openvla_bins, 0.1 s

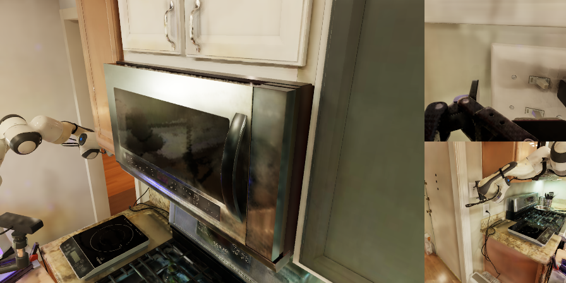R -462 11 1760, 68 8 73, 24 -96 -12, 88. Camera 1008, 0 -94 -35

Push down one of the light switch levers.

128 128 128 128 128 128 255
